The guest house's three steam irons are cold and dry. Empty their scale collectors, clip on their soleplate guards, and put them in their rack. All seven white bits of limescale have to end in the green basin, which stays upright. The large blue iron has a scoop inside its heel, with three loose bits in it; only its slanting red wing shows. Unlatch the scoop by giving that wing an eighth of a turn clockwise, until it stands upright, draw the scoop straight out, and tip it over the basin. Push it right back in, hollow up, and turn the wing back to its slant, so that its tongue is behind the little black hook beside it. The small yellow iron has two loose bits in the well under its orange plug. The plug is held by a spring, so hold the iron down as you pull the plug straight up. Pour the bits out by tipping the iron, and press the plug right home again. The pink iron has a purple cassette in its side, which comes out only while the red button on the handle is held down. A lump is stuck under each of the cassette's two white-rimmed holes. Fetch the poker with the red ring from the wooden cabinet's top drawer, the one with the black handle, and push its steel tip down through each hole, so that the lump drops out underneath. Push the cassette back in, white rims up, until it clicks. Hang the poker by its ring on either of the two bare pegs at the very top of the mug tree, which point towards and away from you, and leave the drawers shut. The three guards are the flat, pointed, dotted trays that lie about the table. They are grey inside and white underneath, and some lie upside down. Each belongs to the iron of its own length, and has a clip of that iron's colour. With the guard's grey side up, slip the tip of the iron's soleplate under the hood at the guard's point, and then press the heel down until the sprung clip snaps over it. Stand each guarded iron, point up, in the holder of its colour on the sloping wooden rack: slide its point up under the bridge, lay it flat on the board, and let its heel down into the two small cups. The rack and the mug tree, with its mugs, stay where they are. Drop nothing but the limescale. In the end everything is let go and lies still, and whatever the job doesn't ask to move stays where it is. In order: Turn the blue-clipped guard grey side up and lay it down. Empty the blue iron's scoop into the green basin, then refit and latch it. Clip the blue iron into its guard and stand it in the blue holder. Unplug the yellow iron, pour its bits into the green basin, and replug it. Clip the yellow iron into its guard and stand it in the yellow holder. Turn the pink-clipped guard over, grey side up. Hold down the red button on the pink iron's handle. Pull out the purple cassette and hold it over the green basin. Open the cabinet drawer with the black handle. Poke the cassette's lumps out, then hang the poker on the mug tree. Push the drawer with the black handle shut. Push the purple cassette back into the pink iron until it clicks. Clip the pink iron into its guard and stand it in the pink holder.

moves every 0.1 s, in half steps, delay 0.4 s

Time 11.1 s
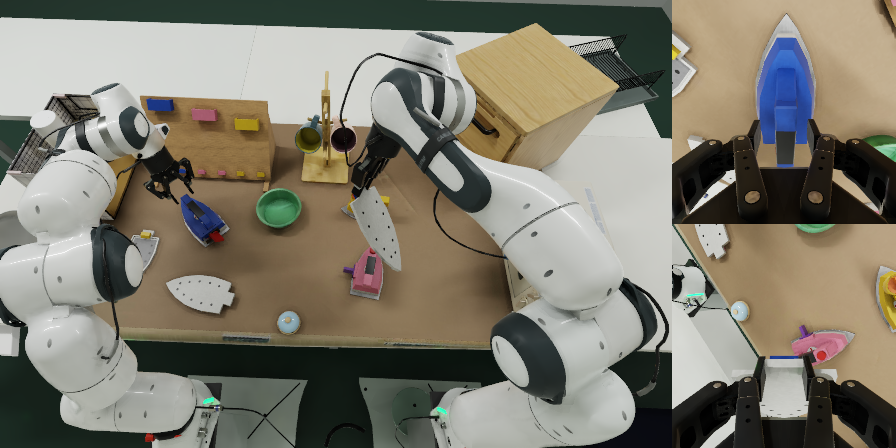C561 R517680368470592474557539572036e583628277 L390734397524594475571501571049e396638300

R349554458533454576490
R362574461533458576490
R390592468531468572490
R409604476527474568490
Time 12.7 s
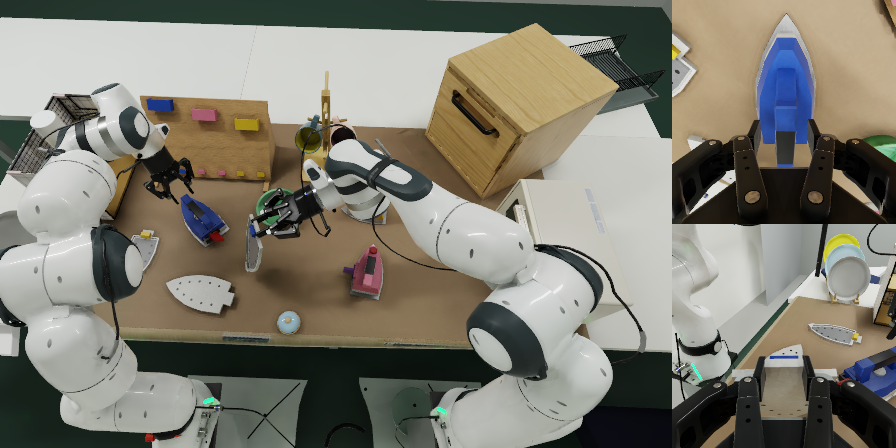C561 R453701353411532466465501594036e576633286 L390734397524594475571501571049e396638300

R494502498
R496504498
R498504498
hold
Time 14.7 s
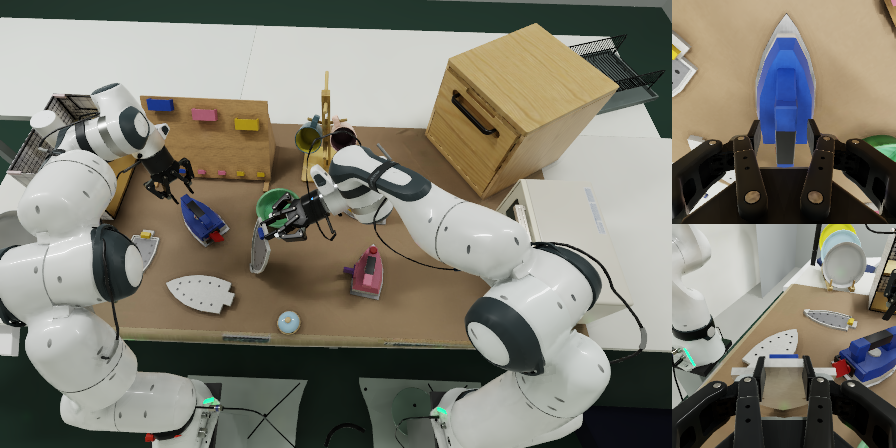C561 R458710357412536469467499594037e576634288 L390734397524594475571501571049e396638300

R584596510506496470490
R578598509506496470490
R570600509506496470490
R563602510506496472490
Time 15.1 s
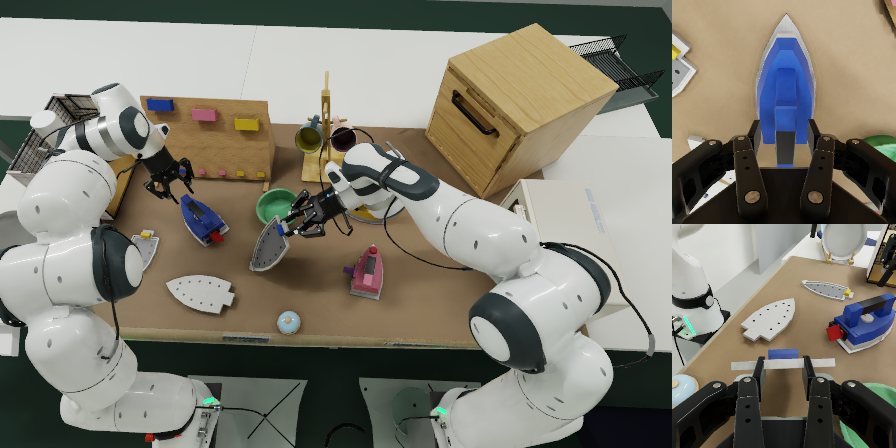C561 R470718362416546471467498594037e578634288 L390734397524594475571501571049e396638300

R557606510506496472490
R553608510506496474490
R545602509508496476490
R538596507508496476490
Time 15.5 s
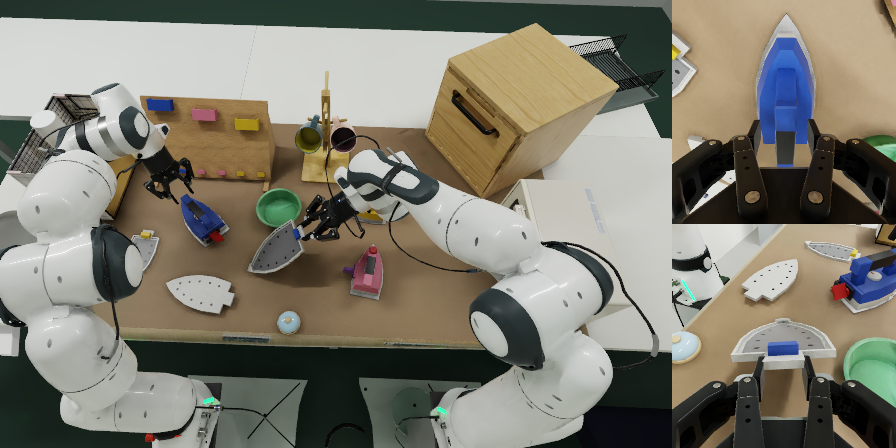C561 R480729364422557473466499594037e579634289 L390734397524594475571501571049e396638300

R530584504505496478490
R524574502505496480490
R520568501505496482490
R520566501503496482490
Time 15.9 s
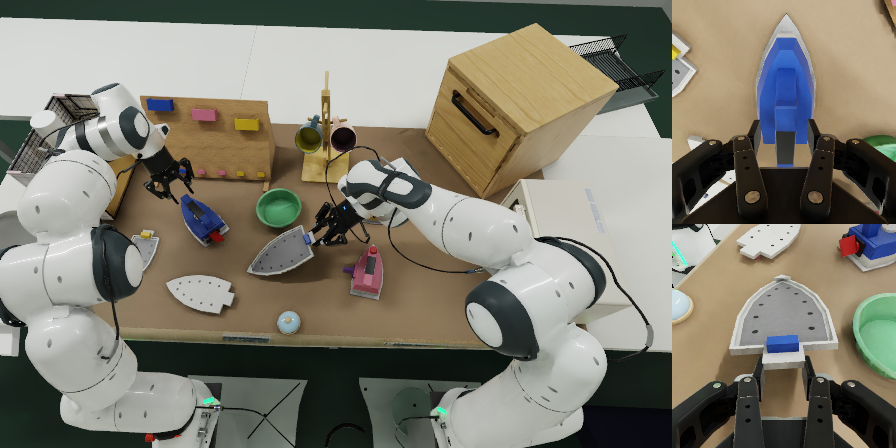C561 R487743366428565475467499594037e578636292 L390734397524594475571501571049e396638300

R520556501503496484490
R518546501501498486490
R516532501501498490490
R514522501501498492490
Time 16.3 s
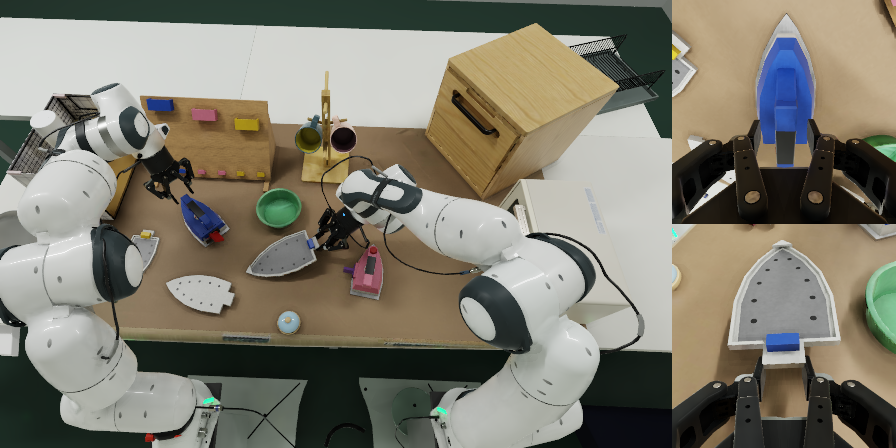C561 R489752367433571477466499594036e577638295 L390734397524594475571501571049e396638300

R514516501501498492490
R514514501501498492490
R514514501501498492490
R514514501501498492490
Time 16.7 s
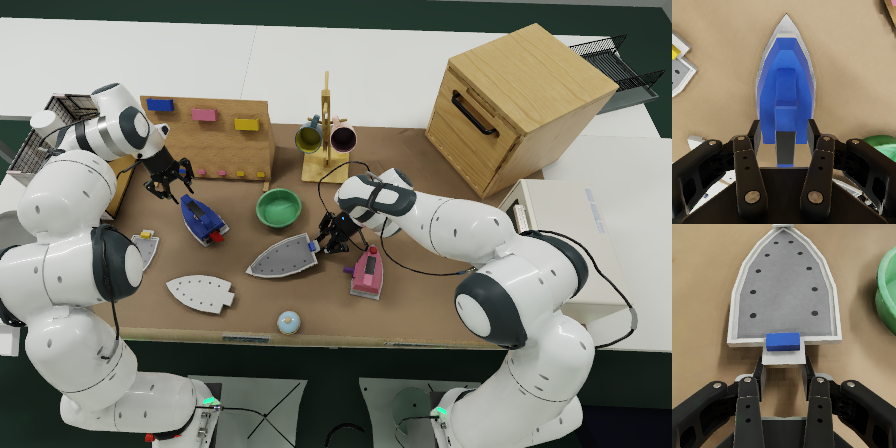C561 R489757367436573478466499594036e576639296 L390734397524594475571501571049e396638300

R512512501498498494490
R508510501
R504506500
hold
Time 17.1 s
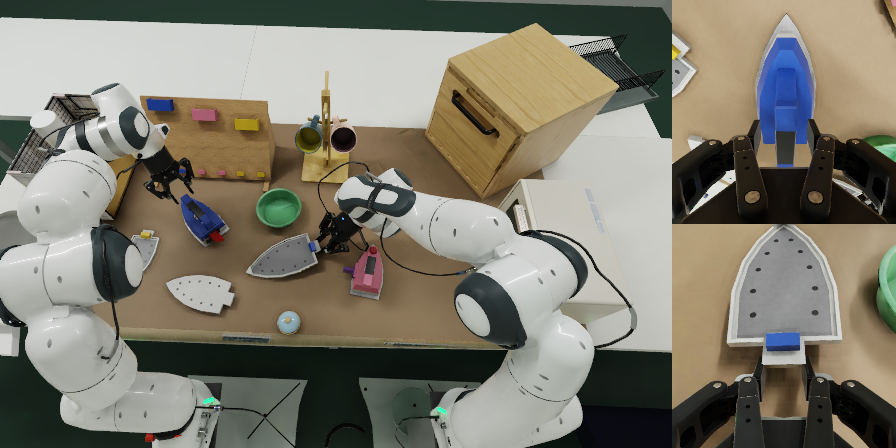C561 R490758367437574478465498594036e576639297 L390734397524594475571501571049e396638300

hold
R498498502
R498496502
R498496502
